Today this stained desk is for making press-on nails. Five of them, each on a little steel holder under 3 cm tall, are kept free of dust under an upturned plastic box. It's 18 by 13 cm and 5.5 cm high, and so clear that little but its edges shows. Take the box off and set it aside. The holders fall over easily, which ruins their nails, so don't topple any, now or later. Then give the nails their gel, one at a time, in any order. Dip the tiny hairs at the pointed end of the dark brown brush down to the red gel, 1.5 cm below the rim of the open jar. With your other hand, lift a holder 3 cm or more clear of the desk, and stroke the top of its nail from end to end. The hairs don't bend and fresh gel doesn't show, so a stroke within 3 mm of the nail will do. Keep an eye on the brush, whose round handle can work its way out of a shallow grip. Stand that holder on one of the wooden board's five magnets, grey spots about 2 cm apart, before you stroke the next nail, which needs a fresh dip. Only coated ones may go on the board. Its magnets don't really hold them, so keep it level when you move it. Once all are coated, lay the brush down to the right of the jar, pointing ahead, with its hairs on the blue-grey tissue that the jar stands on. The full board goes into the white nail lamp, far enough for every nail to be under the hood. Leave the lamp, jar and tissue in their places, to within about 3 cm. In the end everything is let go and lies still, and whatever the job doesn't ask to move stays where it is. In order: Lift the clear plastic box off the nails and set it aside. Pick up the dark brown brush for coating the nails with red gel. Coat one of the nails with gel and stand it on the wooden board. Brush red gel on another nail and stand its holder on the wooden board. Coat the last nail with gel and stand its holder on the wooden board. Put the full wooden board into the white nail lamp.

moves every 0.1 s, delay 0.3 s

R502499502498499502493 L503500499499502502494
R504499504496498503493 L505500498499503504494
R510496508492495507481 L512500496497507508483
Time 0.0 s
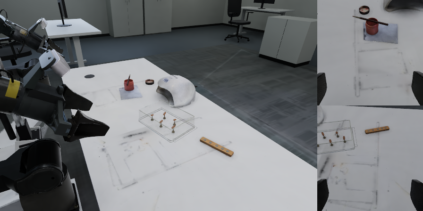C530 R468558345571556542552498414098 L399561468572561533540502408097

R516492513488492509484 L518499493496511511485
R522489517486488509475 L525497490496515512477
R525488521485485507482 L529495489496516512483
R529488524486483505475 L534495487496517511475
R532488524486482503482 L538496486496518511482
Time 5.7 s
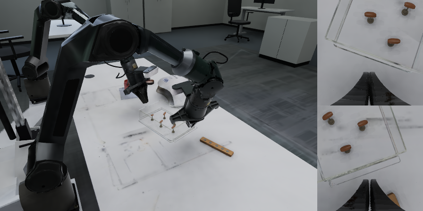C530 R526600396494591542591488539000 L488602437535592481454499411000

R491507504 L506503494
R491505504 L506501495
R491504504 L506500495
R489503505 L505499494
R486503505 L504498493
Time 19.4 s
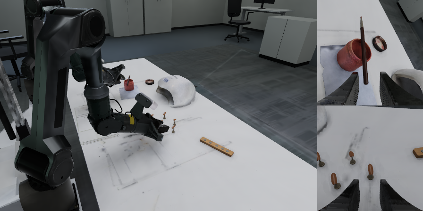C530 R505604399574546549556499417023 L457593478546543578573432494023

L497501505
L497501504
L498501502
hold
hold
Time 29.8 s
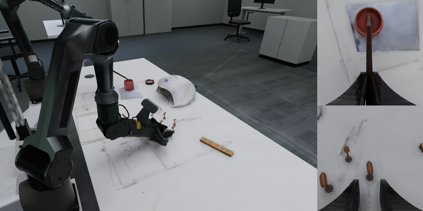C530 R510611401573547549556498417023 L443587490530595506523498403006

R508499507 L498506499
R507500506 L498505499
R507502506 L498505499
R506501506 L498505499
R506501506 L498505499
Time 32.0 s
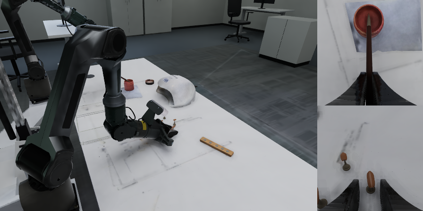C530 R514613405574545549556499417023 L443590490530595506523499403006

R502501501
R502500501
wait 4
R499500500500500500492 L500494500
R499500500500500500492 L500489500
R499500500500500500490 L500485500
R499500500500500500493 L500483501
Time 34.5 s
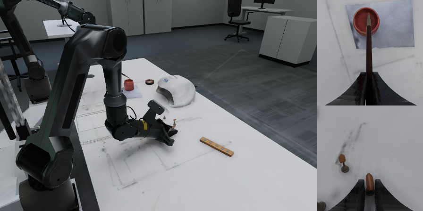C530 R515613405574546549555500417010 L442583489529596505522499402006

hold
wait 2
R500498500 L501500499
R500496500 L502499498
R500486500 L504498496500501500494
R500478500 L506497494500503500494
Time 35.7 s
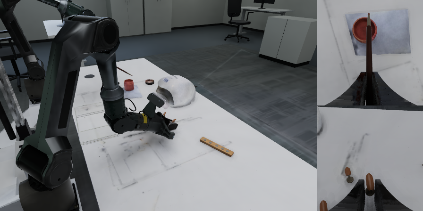C530 R514606406574545551557500418010 L446580488533594505519499402006

R479496527495487494491 L516504480500518503494
R477495532495485494491 L518504479500520503494
R479495529496486494491 L515504482499518503494
R477495531496485494491 L518504479499520503494
R475494534496484493491 L521503476500522503494
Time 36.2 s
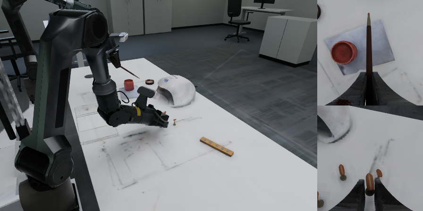C530 R506603414567546558569490428010 L455578481533594498494500400006

R481495527497487495491 L515504481500517503494
R485497521497490496491 L516504479500519503494
R488498517498492497491 L519504477500521503494
R491497513499494497491 L523503473500525503494
R495497510500496498491 L525503471500527503494
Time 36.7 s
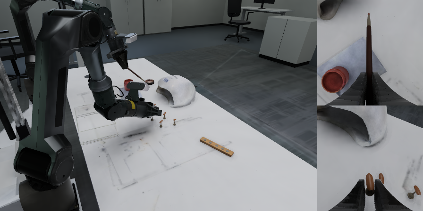C530 R497602425558545568580482443010 L464578474531595490469500405006

R498498507 L524503471500527503494
R498498506 L523503472500526503494
R499498505 L513504479500519503494
R499498505 L507507479500513503494
R499498505 L504509478500509503494
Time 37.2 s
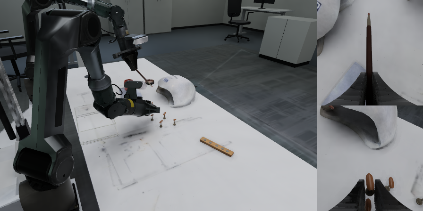C530 R495602427555546569583480448010 L476576465526595481441500419006

R499500503 L504509477499508503494
L501508483499506503494
L497508486500504503494
L495507486500503503494
L494508487500502503494
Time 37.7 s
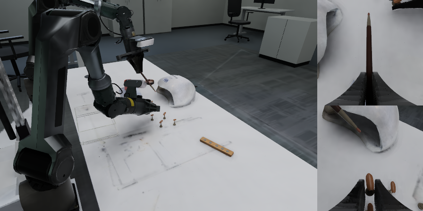C530 R495601428555545570583479448010 L481577458523595478429501429006

L493508487500501503494
L493508490500501503494
L493507491
L493506491
L493505492
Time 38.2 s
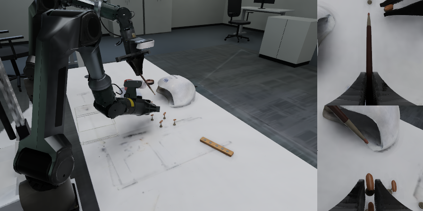C530 R494602428555545570583479449010 L481578454522595477428499431006

L494505494
L495504497
L495504498
L495505498
L495505498
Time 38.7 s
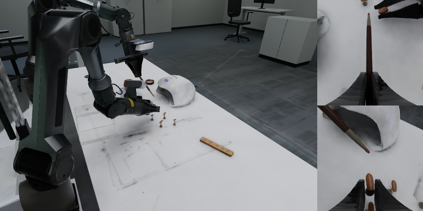C530 R494602428555545570583479449010 L480578451521595476428499431006

L496504499
L498502499
hold
hold
hold
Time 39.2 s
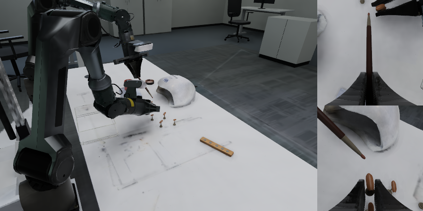C530 R495601428555545570583479449010 L479579451520595477428498431006

hold
L499501495
L498502490
L498502489
L498503490
L499502493
L499501494
L498501494
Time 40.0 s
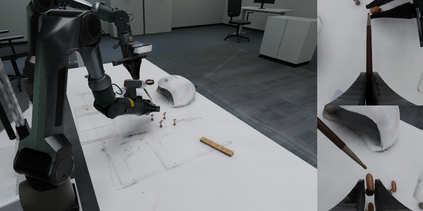C530 R495601428555545570583479449010 L478580448519595477427498431006

L498501494
L498501494
L499501494
L499502494
L498502494
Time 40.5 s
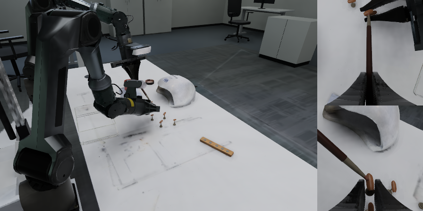C530 R495601428555545570583479449010 L477581445519595477427498431006

L499501496
hold
hold
hold
hold
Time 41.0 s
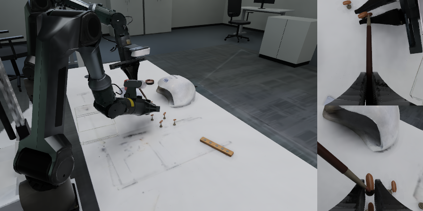C530 R495601428555545570583479449010 L476581443519595477427498431006

L500498501
L499496503
L493494510
L486492517
R502500498500502500491 L479495527500499501494
R505500495501504500491 L475498533500498501494
R506500494501505500491 L476500530499498502494
R512500489501509500491 L479502532499496501494
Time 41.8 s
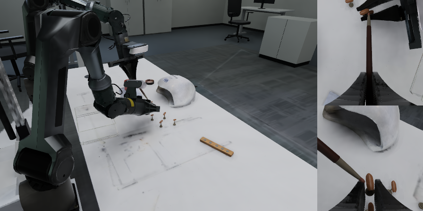C530 R494601428555545570583479449010 L474579446521595478428500431006

R516501484501512501491 L480502534499495501494
R518502482501514501491 L481503536499494501494
R519503480502515501491 L482503537499494501494
R520503478502516501491 L482503538499494501494
R520502478502516502491 L482503537499494500494
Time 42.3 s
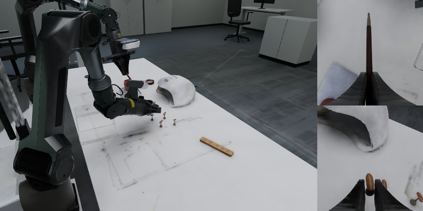C530 R498601426561543566578480441010 L465579460521595479432499426006

R521502478502517502491 L481503537499494500494
R522502477502517502491 L480503537498494501494
R522501478502517501491 L481503536498494501494
R523500479502517501491 L481503536498494501494
R524500478503518501491 L480504535498494501494
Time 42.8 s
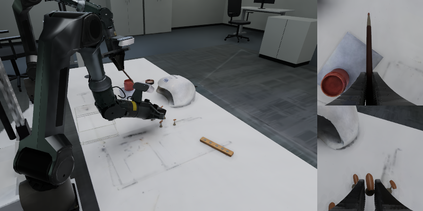C530 R505601419573543554565483426010 L458580476524596482440500420006

R524501478503517501491 L480504534498494501494
R525501477503518501491 L480505534498494501494
R526501476503519501491 L480506535498494501494
R522500478502517501491 L482506530497495501494
R524501475502519501491 L486506523497497501494
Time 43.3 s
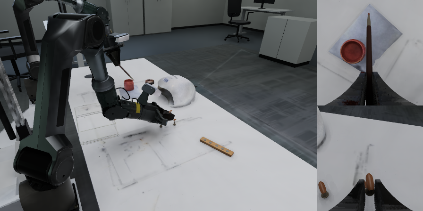C530 R513602412582542538547487413010 L451580493526595486449501414006

R527501472503521502491 L490505518497498501494
R531502469503523502491 L495503510
R531503467503524502491 L499501505
R530504467503524502491
R530505467503525502491
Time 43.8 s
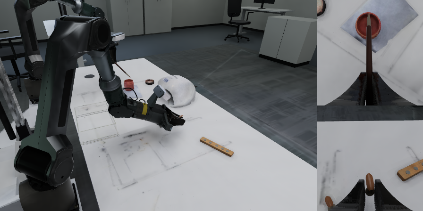C530 R522602403589542518524491403010 L444581504527596487455500411006

R529505469503524502491
R525504471503521502491
R519503476502517501491
R516503480502514501491
R514503483501512501491
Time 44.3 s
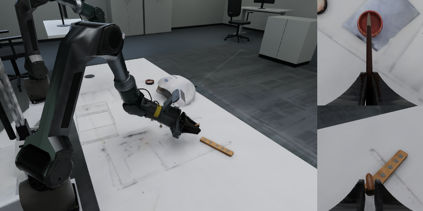C530 R535603392590543491492496400010 L444581504526595486455500411006

R512502485501510501491
R510502486501509501491
R508502488501508501491
R507502490501506501491
R507501490500506501491
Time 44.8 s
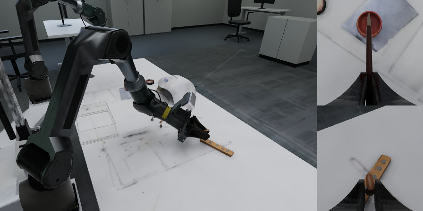C530 R540604387587544478476498403010 L444582504526595485455498411006

R507501490500506501491
R507501490500506501491
R505502491501505501491
R503502493500503501491
R502501495
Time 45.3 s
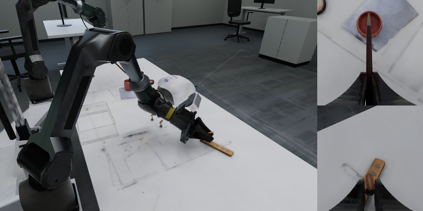C530 R543604384585545471468499405010 L444582504526595485455498411006

R501501496
R501501496
R501501496
R501501497
R501500498
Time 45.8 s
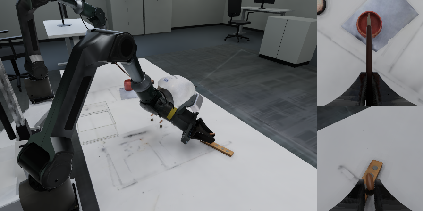C530 R544604383584545470466499406010 L444582504526595485455498411006

hold
hold
hold
hold
R505502498
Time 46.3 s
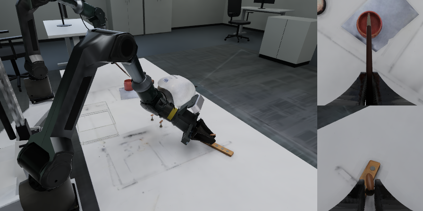C530 R544605382583546468465499406010 L444582504526595485455498411006

R510504495
R516507492
R519508493
R518508496
R512506500
R510506501
R509506501
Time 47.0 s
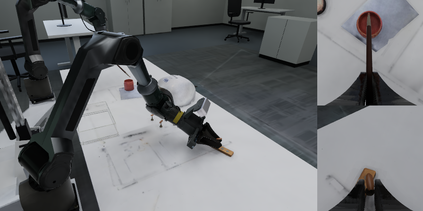C530 R548606378583545466463498407010 L444582504526595485455498411006

R509505501
R509505501
R507504502
R507505502
R507505502
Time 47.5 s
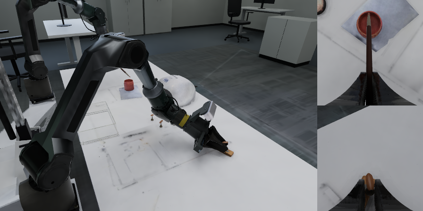C530 R553608376583545466463498407010 L444582504526595485455498411006

R506504503
R504504504
R502503504
R501503504
R501502504
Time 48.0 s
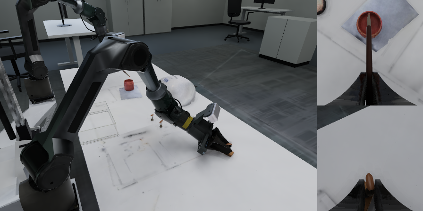C530 R555609375583545466463498407010 L444582504526595485455498411006

R501502504
R501502503
R500501502
hold
hold
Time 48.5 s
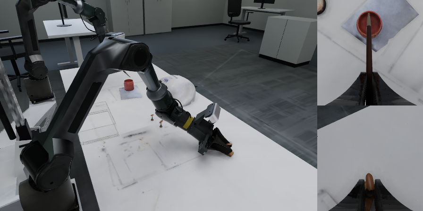C530 R556609376583546468465498407010 L444582504526595485455498411006

R500501500
R500503500
R499503500
R499504500
R499503500
R499504500
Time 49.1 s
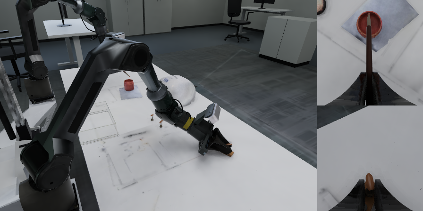C530 R556610376583546468465499406010 L444582504526595485455498411006

R499503500
R499502499
R499502499
R499503499
R499502499
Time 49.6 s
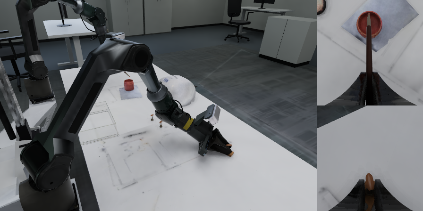C530 R556610376583546469465499406010 L444582504526595485455498411006

R500500500
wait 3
R500499500500500500508
hold
R500499500500500500514
hold
R498498500
R497497501501500500496
R495496502501500500495
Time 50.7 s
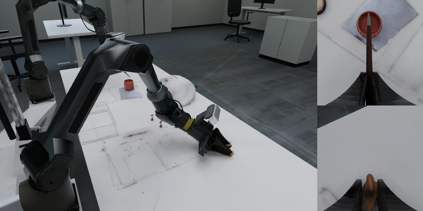C530 R556610376583546469465499406016 L444582504526595485455498411006

R492495502
R486488504
R480482507
R481478507
R484477505
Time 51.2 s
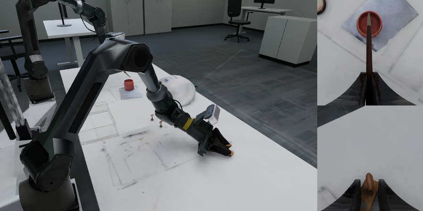C530 R556610376583546468465499406019 L444582504526595485455498411006

R488482503499498498500
R489488503499495498500
R484492505499488498504
R480492509500482498500
R477492515501478498500
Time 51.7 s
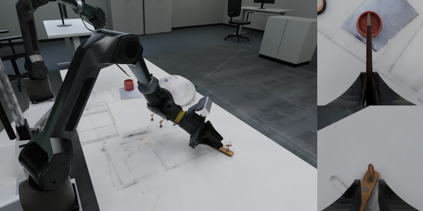C530 R549605379583547470466499406019 L444582504526595485455498411006

R475493518502475499500
R474493519502474499500
R473494519503474499500
R472494519503474499500
R471494519503474499500
